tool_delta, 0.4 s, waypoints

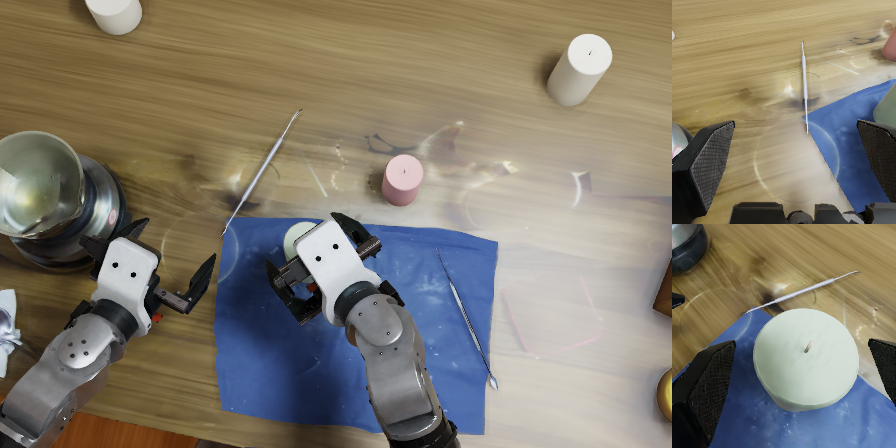R -35 881 198, -49 54 68, 81 0 59, 82. L -172 884 200, 42 45 79, 88 0 -47, 81. Camera 973, 0 97 24, 100 0 0

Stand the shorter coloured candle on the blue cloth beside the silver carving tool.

R537510431496523503501 L500500500500500500501
